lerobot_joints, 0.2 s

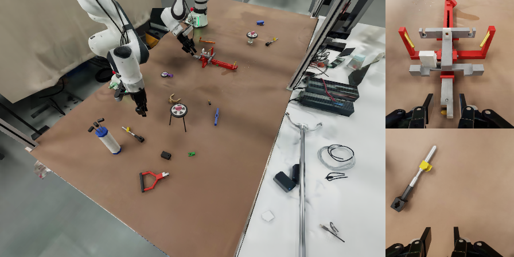R joints -19 -16 -17 -163 -10 150 125, 311 -722 115, 3 -4 -100, -49 87 -5, 37. L joints -76 29 -7 -123 72 129 -143, 217 -3 44, 71 2 -71, 3 -100 1, 40. Camera 855 -1124 852, -29 49 -82, 87 49 -2
{"right_j1.pos": -19.1, "right_j2.pos": -16.5, "right_j3.pos": -16.8, "right_j4.pos": -163.2, "right_j5.pos": -9.7, "right_j6.pos": 150.0, "right_j7.pos": 125.0, "right_grip.pos": 42, "left_j1.pos": -76.0, "left_j2.pos": 29.0, "left_j3.pos": -7.3, "left_j4.pos": -123.4, "left_j5.pos": 72.4, "left_j6.pos": 128.7, "left_j7.pos": -142.7, "left_grip.pos": 46}

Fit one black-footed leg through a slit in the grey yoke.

{"right_j1.pos": -23.6, "right_j2.pos": -9.2, "right_j3.pos": -18.9, "right_j4.pos": -157.8, "right_j5.pos": -6.0, "right_j6.pos": 152.1, "right_j7.pos": 134.5, "right_grip.pos": 43, "left_j1.pos": -75.9, "left_j2.pos": 29.1, "left_j3.pos": -7.4, "left_j4.pos": -123.3, "left_j5.pos": 72.3, "left_j6.pos": 128.7, "left_j7.pos": -142.6, "left_grip.pos": 46}
